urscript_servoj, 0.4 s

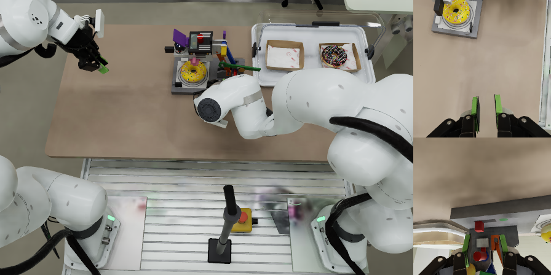R joints -86 -12 136 -131 -65 140 -57, 460 -46 57, 70 -21 -68, 29 96 0, 44. L joints -12 -30 18 -138 -18 109 90, 404 357 232, -1 -42 -91, -98 -18 10, 26. Camera -208 25 1051, 42 1 -91, 2 -100 0
servoj([-1.5094, -0.2141, 2.3679, -2.2780, -1.1356, 2.4494, -0.9936]) # right
rq_move(126) # right
servoj([-0.2114, -0.5306, 0.3102, -2.4018, -0.3227, 1.9051, 1.5693]) # left
rq_move(179) # left

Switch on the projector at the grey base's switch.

servoj([-1.5249, -0.2554, 2.3665, -2.2706, -1.1413, 2.4876, -0.9741]) # right
rq_move(127) # right
